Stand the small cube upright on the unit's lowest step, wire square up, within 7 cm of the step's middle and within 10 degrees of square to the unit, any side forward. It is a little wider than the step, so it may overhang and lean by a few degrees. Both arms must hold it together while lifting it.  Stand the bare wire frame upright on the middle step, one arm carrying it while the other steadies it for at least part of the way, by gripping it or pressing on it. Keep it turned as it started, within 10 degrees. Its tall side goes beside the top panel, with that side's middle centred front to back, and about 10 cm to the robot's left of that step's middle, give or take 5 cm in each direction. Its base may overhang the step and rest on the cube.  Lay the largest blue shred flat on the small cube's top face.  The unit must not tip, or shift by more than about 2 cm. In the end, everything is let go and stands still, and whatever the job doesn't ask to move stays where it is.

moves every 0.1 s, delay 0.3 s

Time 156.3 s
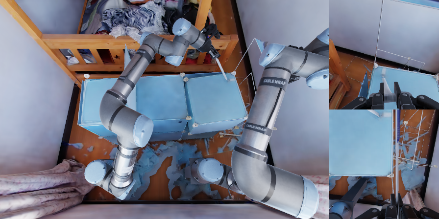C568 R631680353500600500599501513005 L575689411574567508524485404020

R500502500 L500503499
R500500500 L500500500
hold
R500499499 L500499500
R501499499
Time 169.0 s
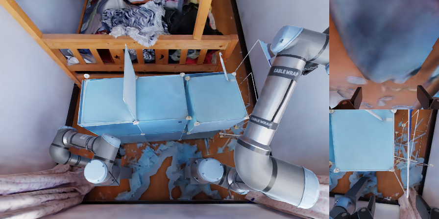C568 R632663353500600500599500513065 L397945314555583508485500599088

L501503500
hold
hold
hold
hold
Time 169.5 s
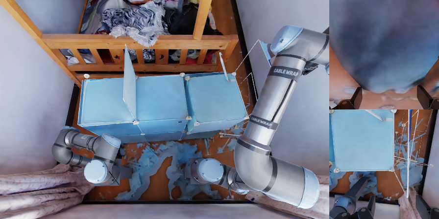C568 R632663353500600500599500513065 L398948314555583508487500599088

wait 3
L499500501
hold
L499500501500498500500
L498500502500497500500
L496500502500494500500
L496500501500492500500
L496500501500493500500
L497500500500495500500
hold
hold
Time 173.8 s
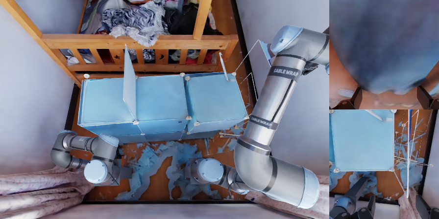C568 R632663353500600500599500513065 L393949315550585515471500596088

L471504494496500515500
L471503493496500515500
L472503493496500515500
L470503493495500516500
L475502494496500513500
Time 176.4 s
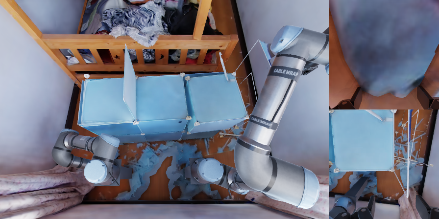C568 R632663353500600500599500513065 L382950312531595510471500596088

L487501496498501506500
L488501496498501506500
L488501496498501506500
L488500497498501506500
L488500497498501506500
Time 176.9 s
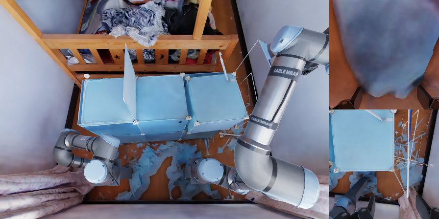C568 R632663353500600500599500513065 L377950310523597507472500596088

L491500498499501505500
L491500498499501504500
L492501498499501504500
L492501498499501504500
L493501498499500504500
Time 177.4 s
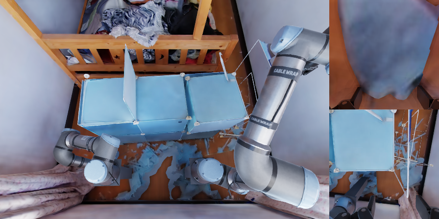C568 R632663353500600500599500513065 L374950309517598505474500596088

L493500498499500504500
L494500498499500503500
L494500498499500503500
L494500498
L495500498
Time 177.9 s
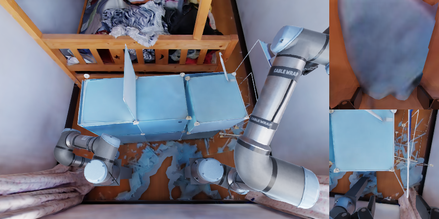C568 R632663353500600500599500513065 L372950309514599504474500597088

L498500499499498502500
L499500500499496501500
L500500501500494501500
L501500502500493501500
L502500503500492500500
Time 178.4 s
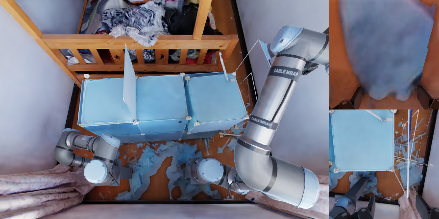C568 R632663353500600500599500513065 L370950308512599503474500596088

L502500503500492500500
L502500503500493500500
L501500503500493500500
L501500503500492500500
L500500503500493500500
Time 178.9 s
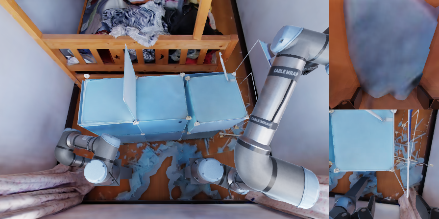C568 R632663353500600500599500513065 L371950309511599504467500594088

L499500502500493501500
L499500501500495501500
L499500501500497501500
hold
hold
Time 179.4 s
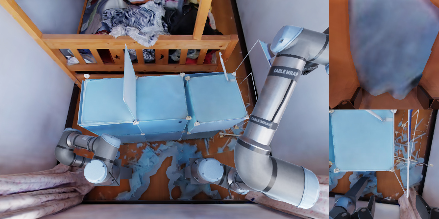C568 R632663353500600500599500513065 L371950310511599505460500592088

hold
L499500500500498500500
L499500500499496500500
L499500499499496500500
L500500499499496500500
L500500498500497500500
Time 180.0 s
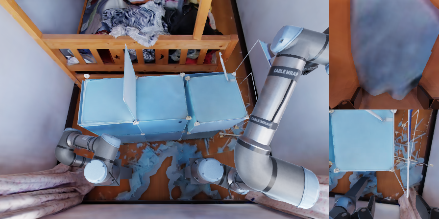C568 R632663353500600500599500513065 L371950310510599505458500591088

L500500498
L500500498
L500500498500500500500
L500500498500503500500
L499500497500506500500
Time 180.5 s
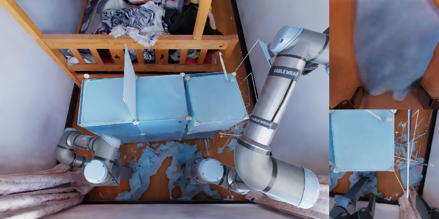C568 R632663353500600500599500513065 L371950310510599505455500589088

L499500497500508500500
L498500497500509500500
L498500497500508500500
L498500498499506500500
L500500500500500500500
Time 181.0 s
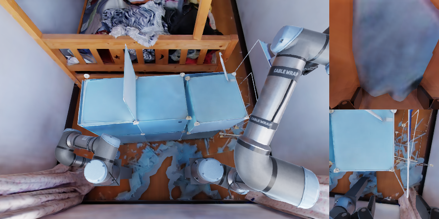C568 R632663353500600500599500513065 L370950309510599505458500591088

hold
hold
hold
L499499500500501500500
hold
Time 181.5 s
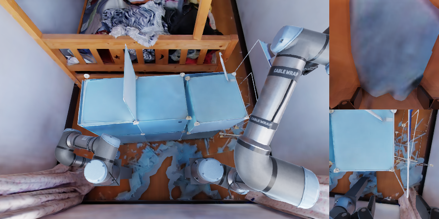C568 R632663353500600500599500513065 L371950309510599504461500592088

L499499499500503500500
L498499498500504500500
L498499498500503500500
L497499498500503500500
L498499499
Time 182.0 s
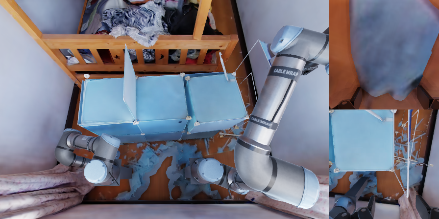C568 R632663353500600500599500513065 L371950309510599505461500592088

L498499499
L498499499
hold
hold
hold
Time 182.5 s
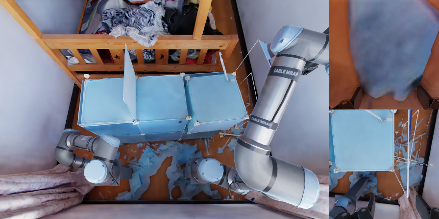C568 R632663353500600500599500513065 L370950309510599505463499593088

L499500500498501500500
hold
hold
hold
hold
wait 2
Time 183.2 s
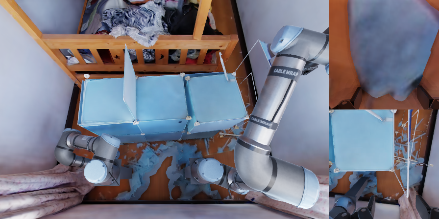C568 R632663353500600500599500513065 L370950308511599503464501593088

hold
hold
hold
L500501499501500500500
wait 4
L502501500
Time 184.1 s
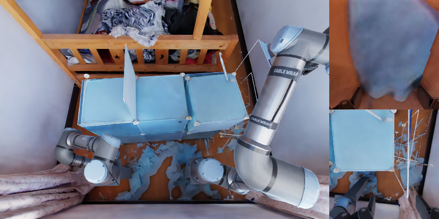C568 R632663353500600500599500513065 L370950309510599503464501593088

L502500500
hold
hold
L502500500500500499490
L502500500500500499490
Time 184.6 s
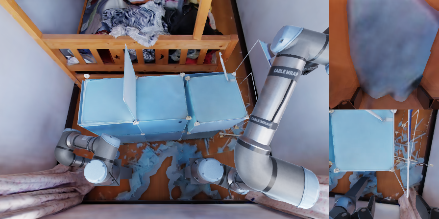C568 R632663353500600500599500513065 L369950309510599504464500593088

L502500500500500499490
L502499500
L500500500
hold
hold
hold
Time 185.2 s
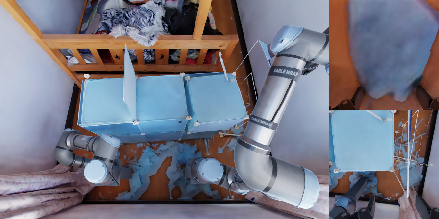C568 R632663353500600500599500513065 L369950308510599504464500593087

L499495500
L500490498
L500486497
L500491498
L499495499
L499498500
hold
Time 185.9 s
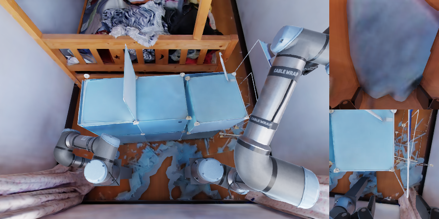C568 R632663353500600500599500513065 L370949308511599504464500593087

hold
L499495500
L499490500
L499477500
L498465500
L494447500500500499490
L491433499500500498490
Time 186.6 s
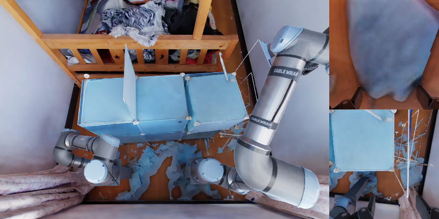C568 R632663353500600500599500513065 L371948308511599504464500593087

L481414498499500493490
L473399497499500490490
L466384496498500485490
L461373495498500483490
L460365494498501482490
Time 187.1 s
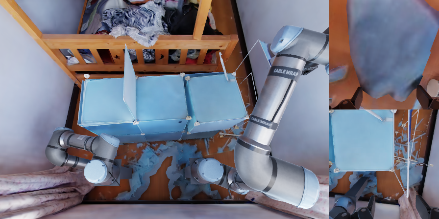C568 R632663353500600500599500513065 L368931307513599504464501593087

L460360494498501482490
L462357495498502484490
L464355496498503486490
L467354498498504489490
L469353500499505491490
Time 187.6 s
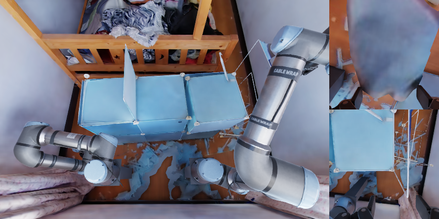C568 R632663353500600500599500513065 L356894306530595502466509594086

L474353504499506493490
L477352507499507495490
L483352511499509498490
L488351515499510500490
L494352519499511502490
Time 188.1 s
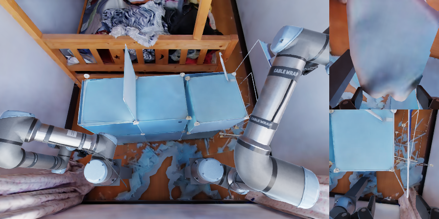C568 R632663353500600500599500513065 L345855306540592499470514595086

L500352522499512504490
L509353526500514505490
L516354529500515507490
L526356532501517508490
L534358534501518509490
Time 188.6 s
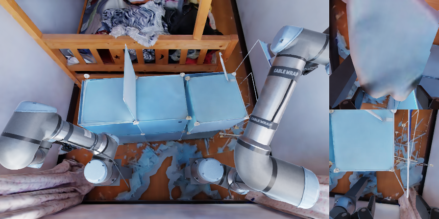C568 R632663353500600500599500513065 L340806311541591494481515597086

L544362536502520510490
L551364538503521511490
L560369539504523512490
L566372539505524513490
L574376539506526513490
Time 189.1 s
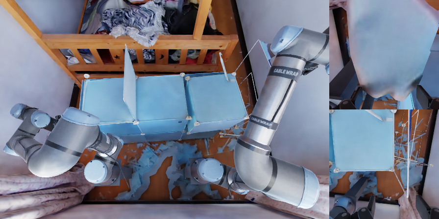C568 R632663353500600500599500513065 L347763321531594488498513599086

L580380539507527513490
L587384538509529513490
L592388537510530512490
L599393535511532511490
L603397534512533510490
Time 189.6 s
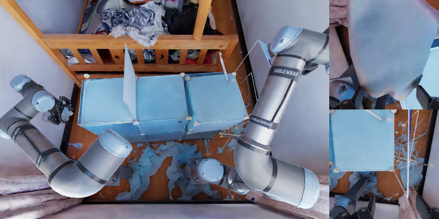C568 R632663353500600500599500513065 L366725334515598487522509597086

L610404532512534509490
L614409531512535507490
L621419530511535505490
L626427529509536503490
L632442527507535501490
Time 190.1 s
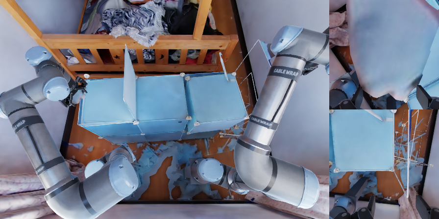C568 R632663353500600500599500513065 L395693346501600496552503585086

L637453526504534500490
L641471522501533499490
L645485519498531499490
L646503515494529500490
L647516511492527500490
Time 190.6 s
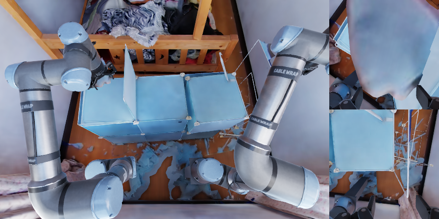C568 R632663353500600500599500513065 L433673356498600506579498561086

L645531507490524501490
L643541503490523502490
L640552500490521503490
L638559498490519504490
L634566495491518504490
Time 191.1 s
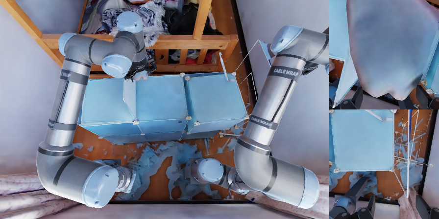C568 R632663353500600500599500513065 L476674362500600500594500534086

L632571494492517504490
L629576492494516504490
L627580492495516504490
L624584491497515503490
L622587491498515502490
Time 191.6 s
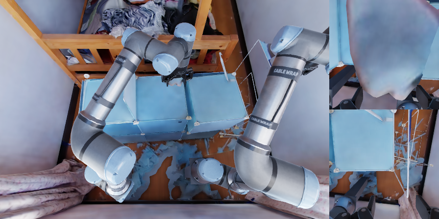C568 R632663353500600500599500513065 L517691362495599491599506514086

L617587491499515501490
L612586492500514499490
L603581492501513498490
L595577493502513497490
L581572494503511497490
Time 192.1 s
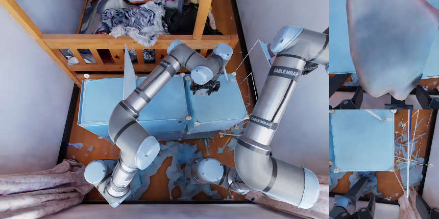C568 R632663353500600500599500513065 L554716361491599489600509498086

L569569495503510497490
L552567496502507498490
L538566497502505498490
L525565498501503499490
L515564498
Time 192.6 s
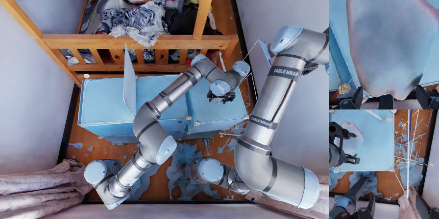C568 R632663353500600500599500513065 L580737360492599491599507486085

L507559498
L503552498
L501541498
L500531498
L500520498
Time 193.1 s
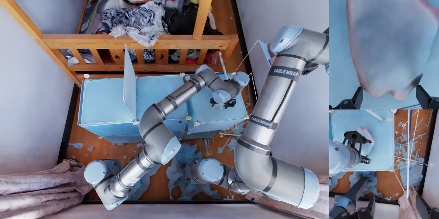C568 R632663353500600500599500513065 L589758359493600493598505482085

L500512498
L500507498
L500504498
L500503498
L500502498
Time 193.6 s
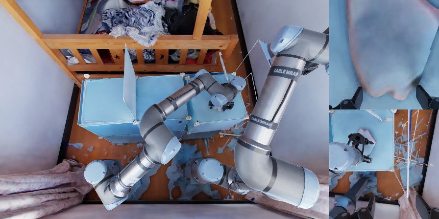C568 R632663353500600500599500513065 L589766359493600493598505482085

L500502498
L500502498
R506500499502500501491 L500502498500500501514
R512501499503501502491 L500502498
R528504498508502504491 L498500493
R543509497511504506490 L495498489
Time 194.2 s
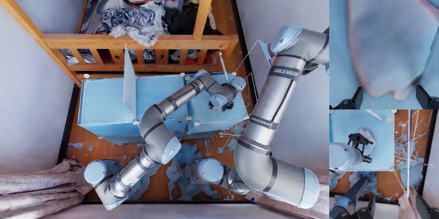C568 R632663353500600500599500513065 L589767360493600493598505482085

R563523495514505508500 L494489485
R579537493517507509500 L493479482
R588558491516508509500 L495458484
R592576489515508508500 L495441485500501499500
R587593487513508508500 L489425487499504498487
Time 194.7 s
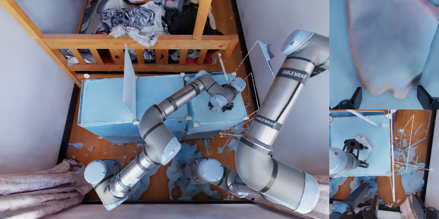C568 R641665353495600508599504510056 L588766358493599493598506482088

R580606485510508508500 L484413490499506496487
R569616483508507508500 L469406494497512492487
R560623483506506508500 L455403498496517489490
R549628482505506508500 L443403500495521487493
R541632482504505508500 L434404501495524485500
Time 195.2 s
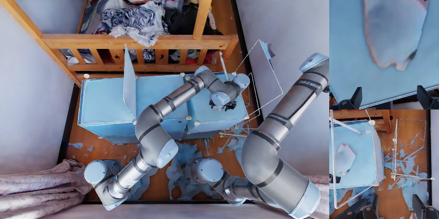C568 R668688350488596524599512503056 L586749354494600493598505480085

R531635482504504509500 L429406501495525483500
R524636482503504509500 L426407501495525481500
R515638483503503509500 L423409500496525480500
R509638483504503508500 L422410499497525479500
R502639484504502508500 L421410497498524477500
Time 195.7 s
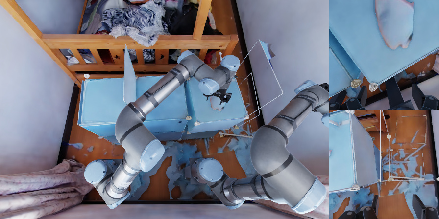C568 R683727345481594529598520498056 L569721355506599488591490459075

R497639485505501507500 L420411496499523476500
R492639487506500507500 L420411494501522475500
R488639488507499506500 L419412493502522474500
R485639490508498505500 L419412491504521473500
R482638492510497505500 L419413490505520472500
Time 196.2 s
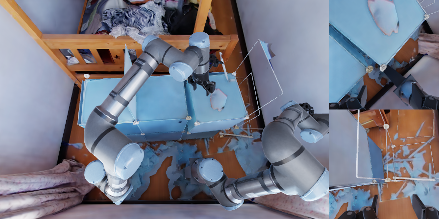C568 R686768341474590534596529497056 L546694355524595481573469439075

R480638495512496503500 L420413488507519471500
R478638497514495502500 L420413487509518471500
R477638500516494500500 L419414486512517470500
R476637502518493498500 L419414485514516469500
R474637504521491495500 L418415484517514467500
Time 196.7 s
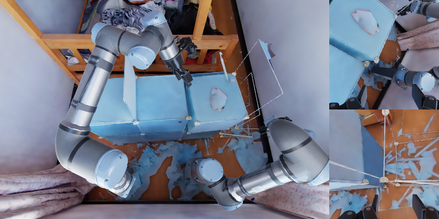C568 R682806339469586540594534501056 L524670354543587477549456425075

R474636505524490492500 L417416483519512466500
R472631504526490490500 L416418483523510465500
R470626502527489488500 L415419482525508464500
R468612500525490487500 L416422482528505462500
R467601498524490486500 L416424482529503461500
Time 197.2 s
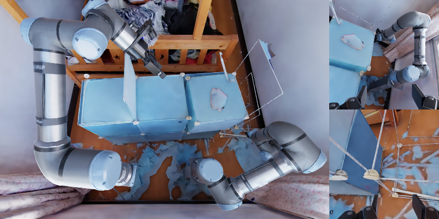C568 R675852340467577555594529516056 L496642350567571478517456412075

R469583496521492487500 L423428482528500462500
R471569495518493488500 L429431483527499463500
R477551495514495491500 L438437486524498466500
R482537496511496493500 L447442488521497469500
R488523497507497495500 L461454491517497476500
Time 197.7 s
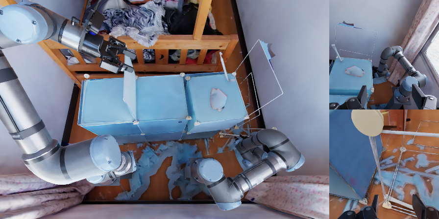C568 R667885340470565570594511531056 L472621345587547488499476403075

R493514498504498497500 L472465494512498482500
R496507499 L484478496508498489500
R498504499 L491487497504499494500
R499502500 L496493498502500497500
L498497499
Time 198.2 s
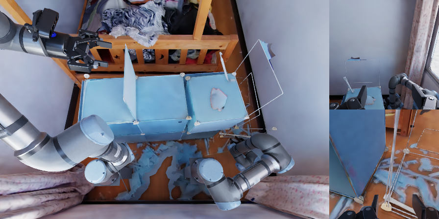C568 R662895339471559575593501536056 L457606342597522497497497400075

L500498499
hold
hold
hold
hold
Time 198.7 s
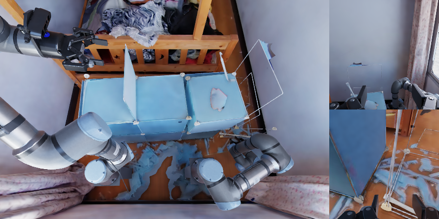C568 R662896339471559575593500536056 L455604341598518498498500400075

R498503503
R496507507
R491515518
R486523527
R484528533500499500500
R483530536
R484529535
